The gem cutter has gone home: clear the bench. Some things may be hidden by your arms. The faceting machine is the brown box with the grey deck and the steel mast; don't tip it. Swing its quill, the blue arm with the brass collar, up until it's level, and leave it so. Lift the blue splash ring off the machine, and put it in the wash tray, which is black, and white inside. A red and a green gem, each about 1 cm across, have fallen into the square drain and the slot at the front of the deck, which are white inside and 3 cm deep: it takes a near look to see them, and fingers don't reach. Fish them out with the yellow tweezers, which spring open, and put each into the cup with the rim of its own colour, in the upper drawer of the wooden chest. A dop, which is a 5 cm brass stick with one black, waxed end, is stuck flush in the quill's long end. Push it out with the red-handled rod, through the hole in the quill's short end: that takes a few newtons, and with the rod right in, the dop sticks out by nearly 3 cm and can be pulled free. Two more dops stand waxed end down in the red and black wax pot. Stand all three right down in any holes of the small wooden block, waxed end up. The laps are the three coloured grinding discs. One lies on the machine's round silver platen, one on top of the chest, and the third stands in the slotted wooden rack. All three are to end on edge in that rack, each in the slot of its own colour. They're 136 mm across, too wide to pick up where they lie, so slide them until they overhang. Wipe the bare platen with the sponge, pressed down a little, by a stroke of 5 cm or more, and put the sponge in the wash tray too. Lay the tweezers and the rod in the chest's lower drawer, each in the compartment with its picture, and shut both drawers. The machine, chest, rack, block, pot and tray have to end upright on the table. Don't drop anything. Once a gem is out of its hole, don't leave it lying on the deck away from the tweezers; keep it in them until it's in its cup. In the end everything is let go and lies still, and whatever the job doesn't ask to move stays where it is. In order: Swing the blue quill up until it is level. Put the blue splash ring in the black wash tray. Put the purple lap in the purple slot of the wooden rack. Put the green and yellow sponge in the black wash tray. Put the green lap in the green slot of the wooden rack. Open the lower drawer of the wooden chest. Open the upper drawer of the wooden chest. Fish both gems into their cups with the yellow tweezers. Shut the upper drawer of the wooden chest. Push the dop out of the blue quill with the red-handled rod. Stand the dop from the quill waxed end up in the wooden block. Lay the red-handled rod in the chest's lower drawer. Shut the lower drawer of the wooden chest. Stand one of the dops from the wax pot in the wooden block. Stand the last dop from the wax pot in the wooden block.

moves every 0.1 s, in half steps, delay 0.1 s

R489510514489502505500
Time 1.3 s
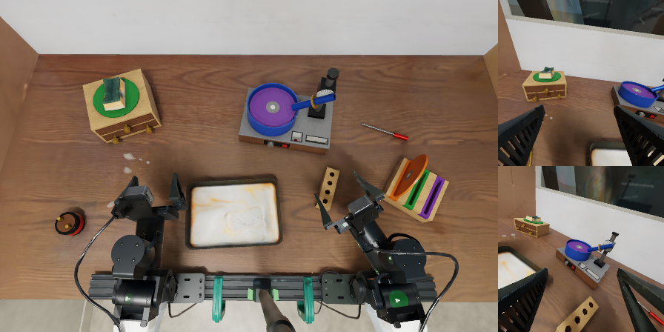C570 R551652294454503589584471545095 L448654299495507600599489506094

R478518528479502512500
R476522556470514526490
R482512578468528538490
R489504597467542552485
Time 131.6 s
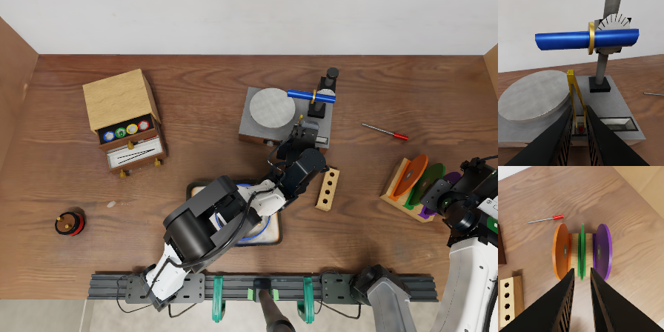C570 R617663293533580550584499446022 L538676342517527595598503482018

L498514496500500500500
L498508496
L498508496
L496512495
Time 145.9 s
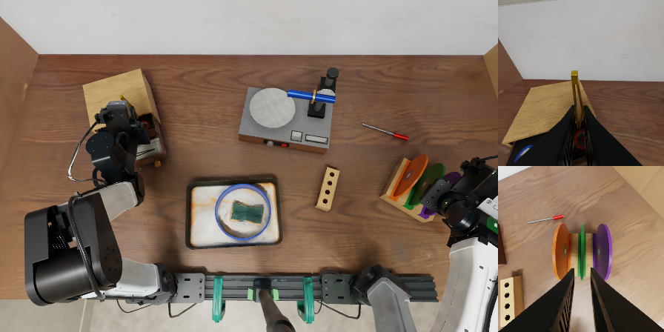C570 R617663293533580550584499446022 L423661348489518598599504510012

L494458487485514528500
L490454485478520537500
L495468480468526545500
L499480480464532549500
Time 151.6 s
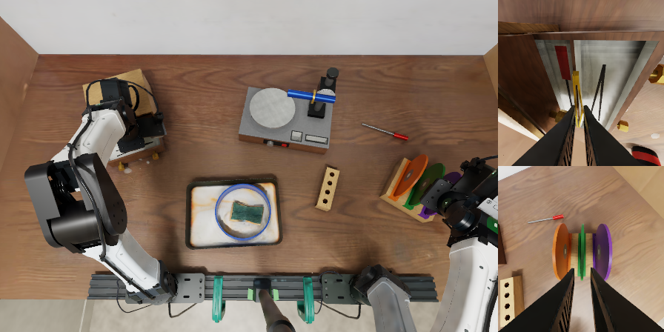C570 R617663293533580550584499446022 L413689338468592521530531410012

L482482522508498498500
L484482521508498498500
L485484519507498501500
L493488512505498502500
L495492509
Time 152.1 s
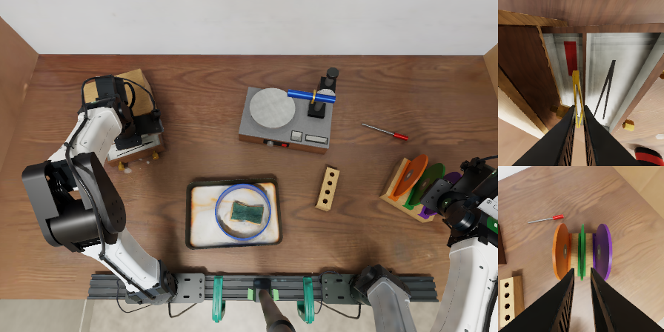C570 R617663293533580550584499446022 L412688340469592523531533411011

L497492508
L497492508
L497492508
L497492508
L497492508
L499492507
L499492507
L499492507
L499492507
L499494507
L499494507
L499494507
R505480515501490497500 L500488504
R512460530501482497500 L501482502
R517432552498462496500 L505472496
R517414570497446495500 L509464491
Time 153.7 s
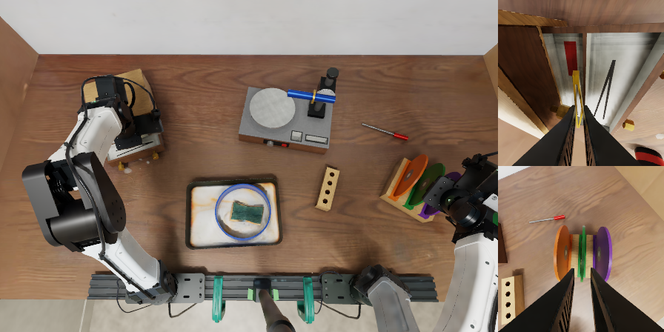C570 R618660295531581550586499449022 L412688340469592523531532411011

R513426585497428495500 L514462480501500497500
R507446592497416495500 L522458467496498497500
R500476596497408495506 L528462453490498494500
R496494596497404495506 L533476439481496494500
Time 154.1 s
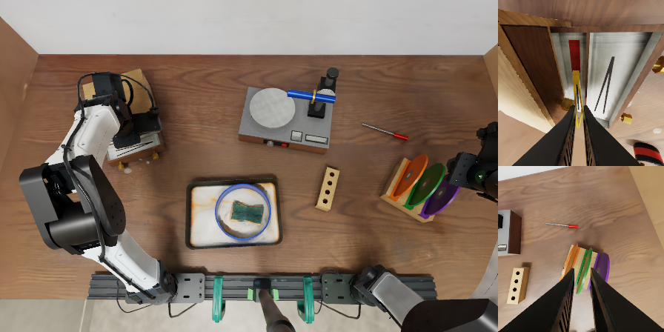C570 R621651305516583553596498473022 L412685340469592523531533411011

R496508596499402494506 L535496431476496492500
R497516597502402495500 L537506430473496491500
R498530599504402494500 L533514446480498492500
R494540601505400493500 L527522460487498495500
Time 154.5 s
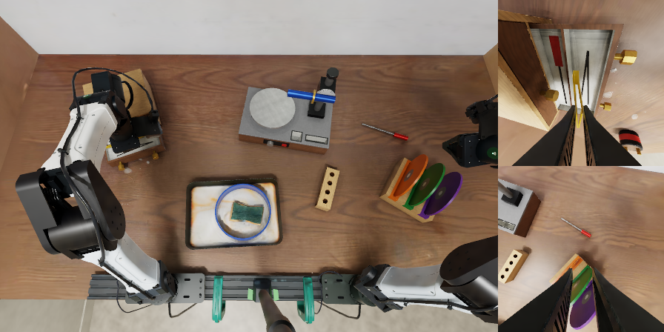C570 R624655321489587547597500523028 L414682332472595513535523409011

R492562597505400493505 L523532464489500496500
R493580595506402495505 L523542464489500496500
R494602588506408495505 L525552456485502496500
R494616579507412496500 L526560449481502494500
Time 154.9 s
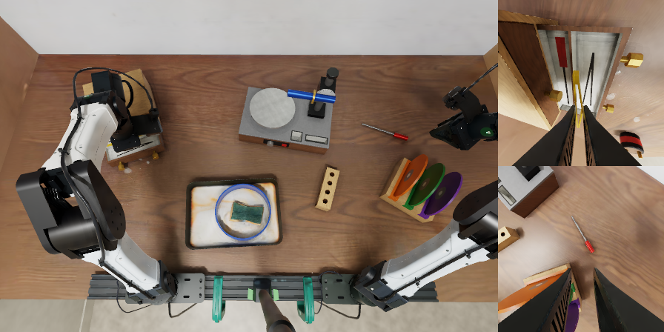C570 R625667336469589534576501565031 L414683334471594516536526410011

R490608561507424496500 L526558449481502494500
R490596547508434498500 L527554451481502494500
R488568526506454499500 L526552449479502494500
R490550512506470499500 L526550449479502494500
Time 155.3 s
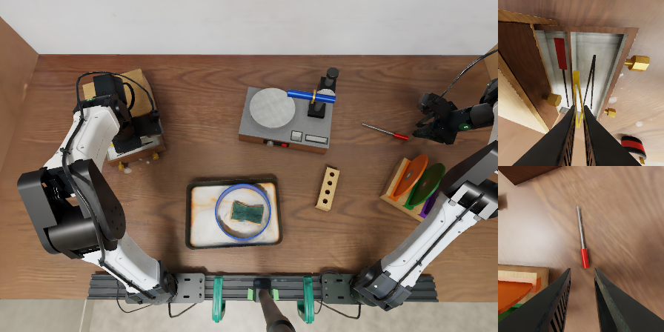C570 R625685345459589520548502587032 L413684335470594517536528411011

R491532504504482498500 L527550447477502494500
R492526506504490498500 L527548447477502494500
R490524503500494500500 L527548447477502494500
R486522498497494504500 L527548447477502494500
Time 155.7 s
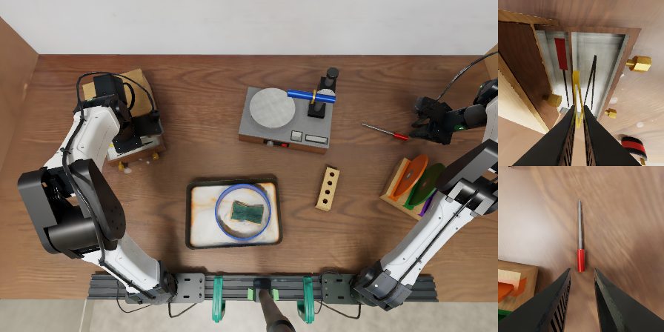C570 R625689346459589520541498591032 L414685334471594517536527411011

R487514497497494504500 L524542453479502494500
R487514500 L515528466487502497500
R487514502 L507514483495500498500
R489514501 L504506489
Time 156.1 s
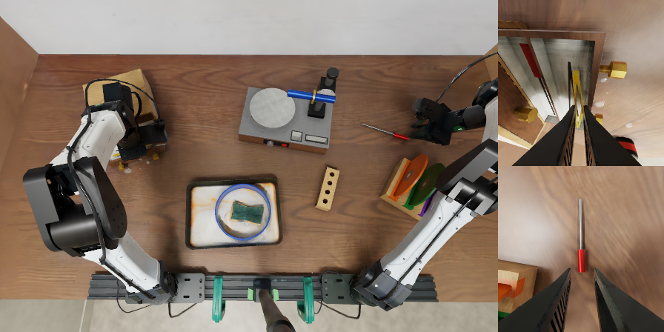C570 R625690346459589520540498591032 L416690329473596510536520409011

R489512501 L503502492
R492512502 L502502495
R496506500
hold
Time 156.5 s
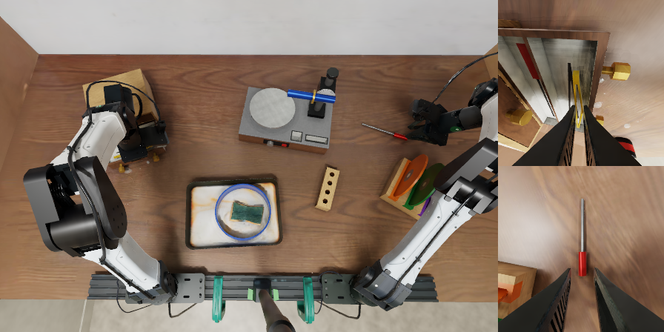C570 R624692346458589518539499592032 L417691328473596509536518409011

R500494500
R501494502
R501494502
R502496504
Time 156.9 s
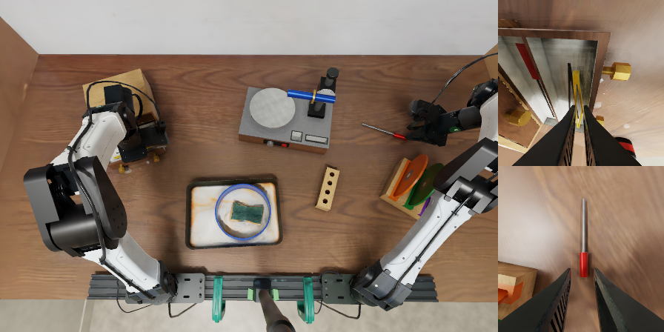C570 R624692346458589518538500592032 L417691328473596508536518409011

hold
hold
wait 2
R498506501 L501496502500500500510
R496514502 L501496502500500500510
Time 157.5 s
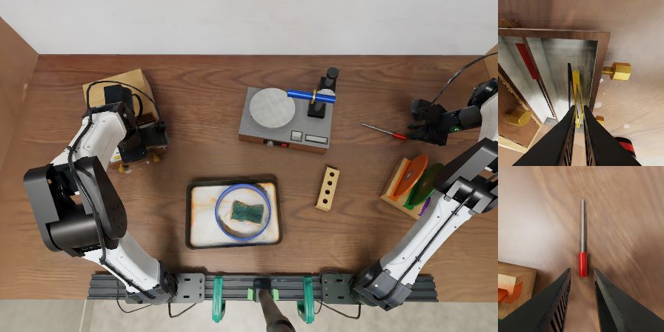C570 R624691346458589518539500592032 L417691328473596508536518409013

R493526499498498501500 L499496503502500499506
R487538497495498503500 L500496504
R488546495495498503500 L499496503
R490554494493498504500 L501496502
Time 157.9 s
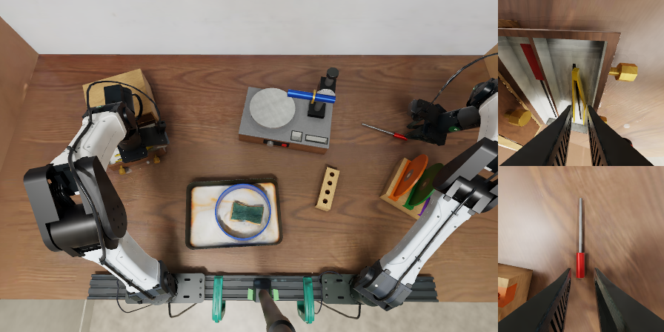C570 R624693347458589519538498592032 L417691328473596508536518409021

R491546491495498503500 L499496503
R495536494 L499496503
R494522492 L501496502
R495516494 L501496502
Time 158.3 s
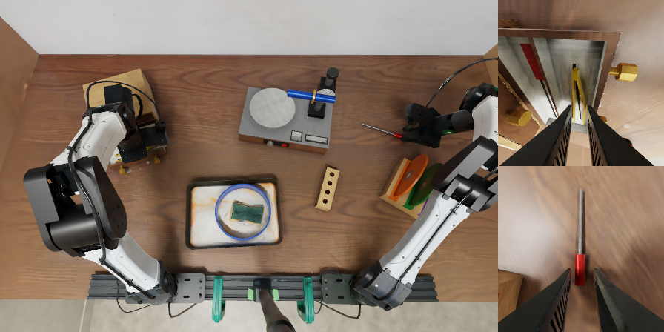C570 R624698347458589518538499593032 L417691328473596508536518409021

R494516492 L499496503
R494516492 L499496503
R494516492 L498496501
R494516492 L496496502
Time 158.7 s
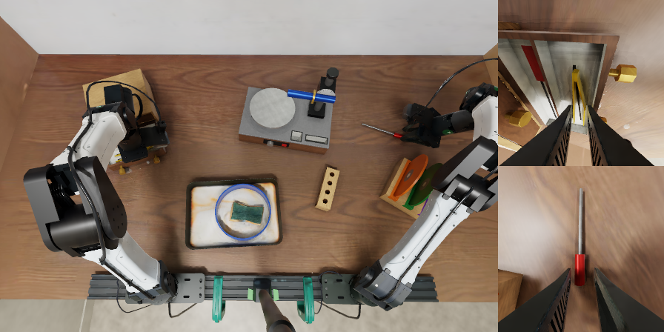C570 R624698347458589518538499593032 L417691328474596509536518409021

R495512494 L498498501
R496508497 L496498502
R497506499 L496498502
R499504498
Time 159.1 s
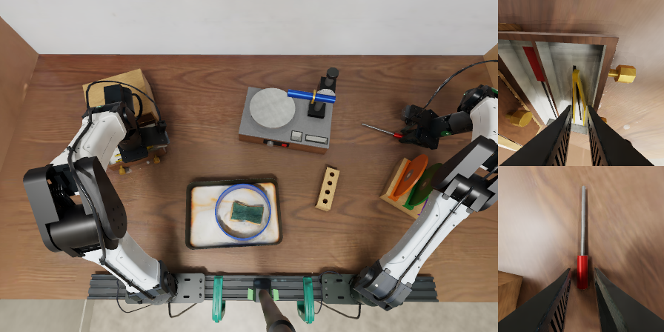C570 R623699347457589517537500593032 L417691328474596509536518409021

L496498502
L496498502
hold
hold
R502500499500500500467
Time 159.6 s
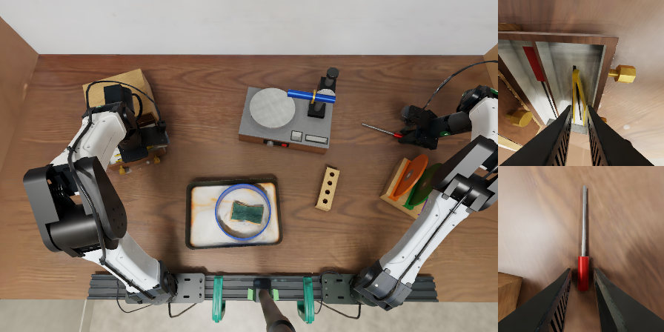C570 R623700347457589517537500593032 L417691328474596509536518409021

R502500499500500500467
R502500499500500500486
R502500499500502500486
R502500499500502500486
R503494501 L501500497498500501500
R502488504 L502500495496500500500
R502478504502500499490 L504500489495500498500
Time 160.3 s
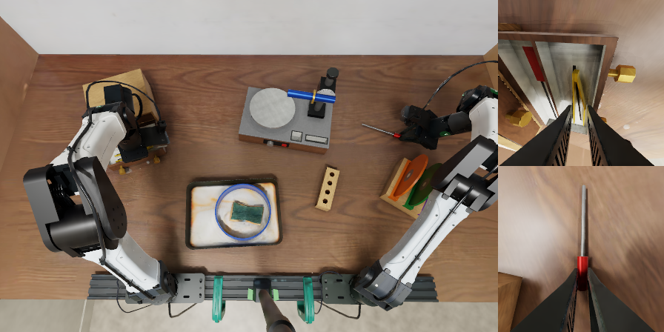C570 R623700347457589517537500593014 L417691328474596509536518409021

R505466506 L505502487493500499500
R506458508 L505504484492502497500
R507452510505500496490 L507504483492502497500
R506462508 L505504487495500498500
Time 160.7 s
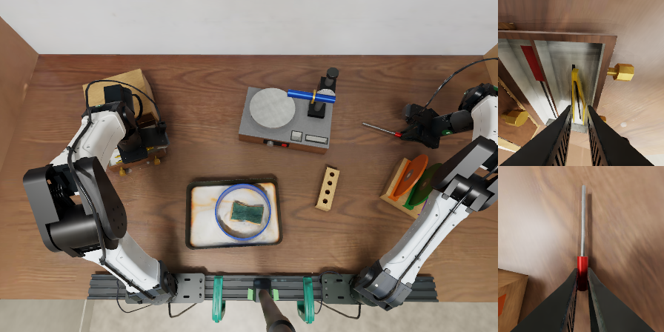C570 R623697346456588516537501593014 L418691327475597506536515408021

R504468505 L505504491
R505472506 L503498496
R505472506 L502494499500500500500
R505472506 L502484508504502500500
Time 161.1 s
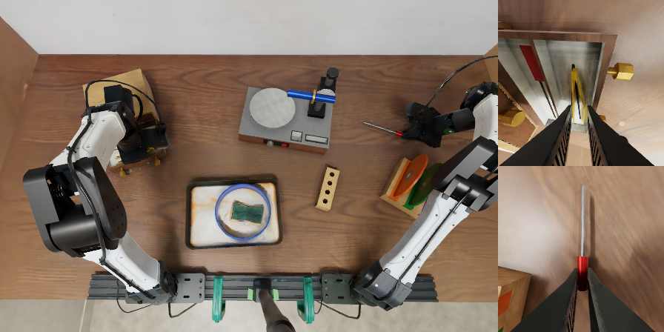C570 R623696346456588516537502593014 L418690326475597505536514408021

R505472506 L499474516509502500500
R505472506 L499462516510500502500
R505472506 L499454516510500502500
R504474509 L499456512
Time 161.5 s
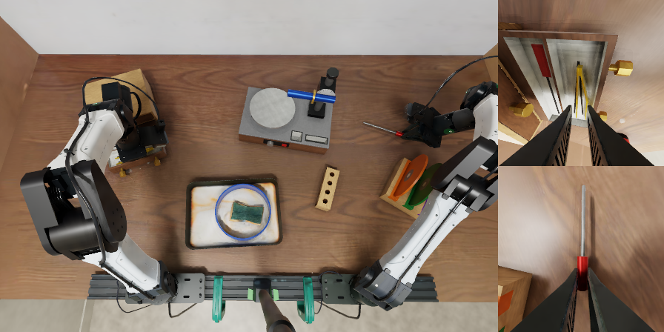C570 R622696346456588516537502593014 L418688327474596507536516408021

R504478507 L500462509504500500500
R502482504 L500474504
R502484504 L502482504500502500500
R502484504 L502490504
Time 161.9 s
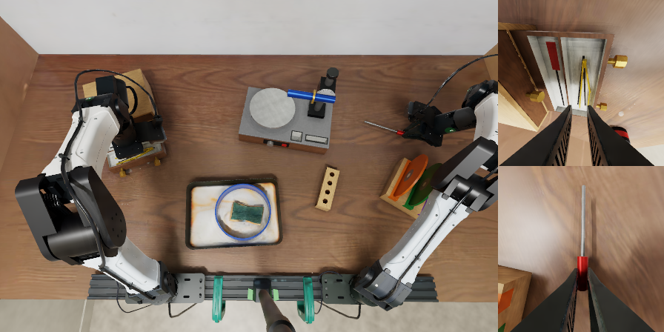C570 R623695347457589516537501593014 L417682327474596508536517408021

R502484504 L501492506
R502484504 L501494506
R501488502 L501496506
R501494502 L501496506
